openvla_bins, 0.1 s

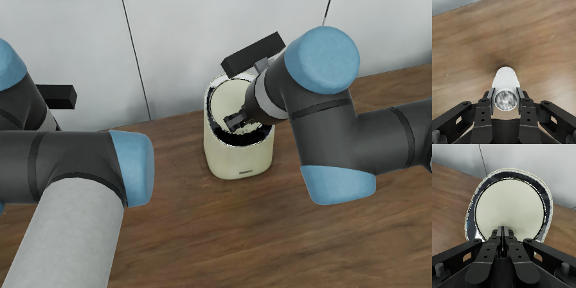R 52 -46 753, -24 16 96, 83 -48 29, 1. L -248 62 711, 0 51 86, 100 1 -1, 29. Camera 780, 0 -52 -86

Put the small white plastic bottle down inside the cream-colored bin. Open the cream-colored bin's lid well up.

129 127 124 129 128 128 0 129 126 125 128 128 128 0
